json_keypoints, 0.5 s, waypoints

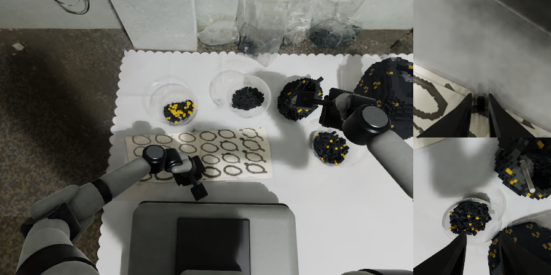R 447 -306 233, 9 -3 -100, 97 -23 10, 33. L 274 77 18, -29 -17 -94, -50 86 0, 17. Camera 198 9 939, 25 3 -97, 4 -100 -2
{"right": {"points": [436.2, -302.4, 352.8, 421.9, -300.3, 230.7, 472.9, -312.6, 235.9]}, "left": {"points": [309.2, 96.8, 130.8, 264.7, 92.7, 17.9, 283.4, 60.5, 17.8]}}

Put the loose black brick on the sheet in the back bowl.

{"right": {"points": [436.3, -302.4, 352.7, 421.4, -300.3, 230.6, 473.9, -312.9, 236.0]}, "left": {"points": [309.1, 98.5, 129.4, 267.8, 88.7, 16.5, 279.5, 68.7, 16.4]}}
